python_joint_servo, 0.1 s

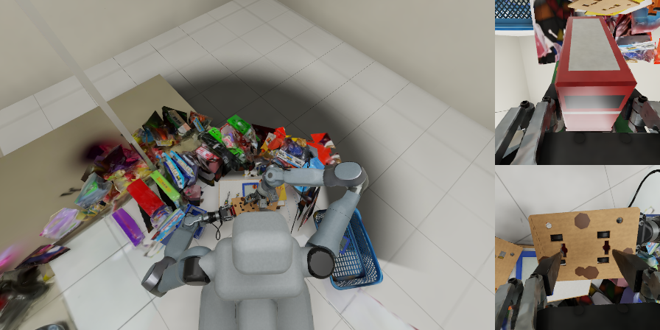R joints -139 -59 82 105 -19 31 -24, 356 16 338, -14 44 -89, -24 85 46, 66. L joints 71 -50 -8 -83 149 26 -57, 348 74 272, 27 -96 -9, 96 27 0, 50. Camera -85 35 1647, 47 -1 -88, -3 -100 -1
right.servo_j([-2.434, -1.030, 1.425, 1.831, -0.334, 0.540, -0.416])
right.gripper.move(0.066)
left.servo_j([1.236, -0.871, -0.139, -1.455, 2.594, 0.450, -0.990])
left.gripper.move(0.050)

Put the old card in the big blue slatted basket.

right.servo_j([-2.447, -1.038, 1.423, 1.825, -0.342, 0.532, -0.413])
right.gripper.move(0.067)
left.gripper.move(0.009)
